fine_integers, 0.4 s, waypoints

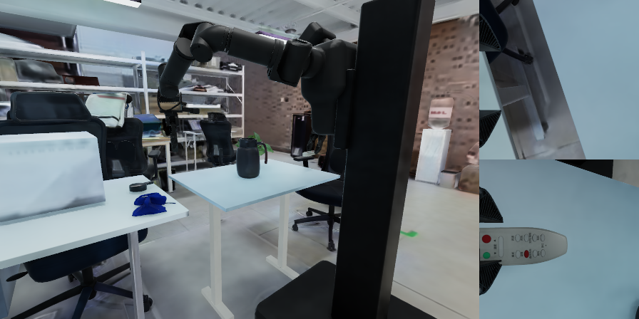R 314 -343 106, -6 50 -87, 99 12 0, 39. L 480 462 173, -1 -4 -100, -95 32 0, 62. Camera -569 879 354, 78 -59 -20, -60 -80 0
31439,-34290,10632,-17941,-20281,-4806,3929,48042,46249,17344,18182,-25222,323,6245

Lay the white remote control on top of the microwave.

35416,-21864,18437,-17283,-20491,-4823,2422,46419,38296,21640,19507,-21775,2787,6186
